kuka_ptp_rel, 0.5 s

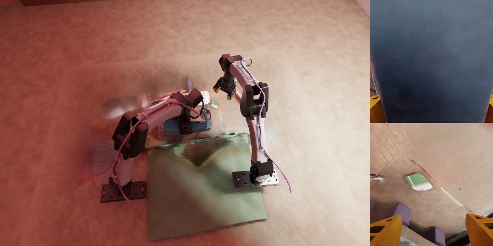R joints 7 145 131 -78 -4 49, 475 -237 29, -4 7 -100, -66 -75 -2, 62. L joints -49 119 96 -59 -4 41, 293 -6 70, 15 -6 -99, -99 -1 -15, 81. Camera -161 27 948, 46 -3 -89, -9 -100 -2

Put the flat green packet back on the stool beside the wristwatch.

R: PTP_REL {A1 -2.26, A2 1.31, A3 -1.66, A4 3.05, A5 -7.51, A6 16.42}
R: GRIP(61.5)
L: PTP_REL {A1 0.11, A2 2.20, A3 -1.40, A4 3.69, A5 0.10, A6 0.41}
L: GRIP(59.9)
